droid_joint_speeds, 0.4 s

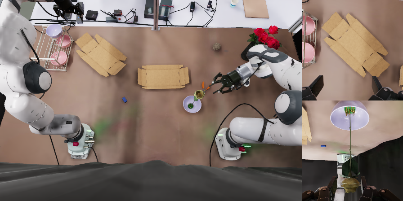R joints -12 -10 2 -151 49 87 31, 270 -361 259, -41 83 -38, -89 -45 -1, 48. L joints 1 7 -6 -85 0 96 -8, 611 490 456, 6 -2 -100, 7 -100 2, 88. Camera -147 4 1219, 32 2 -95, 3 -100 -1

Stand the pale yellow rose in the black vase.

[0.01, 0.19, 0.02, 0.00, 0.10, -0.06, -0.12, 0.51, 0.00, -0.16, -0.03, -0.30, -0.13, 0.17, 0.23, 0.00]
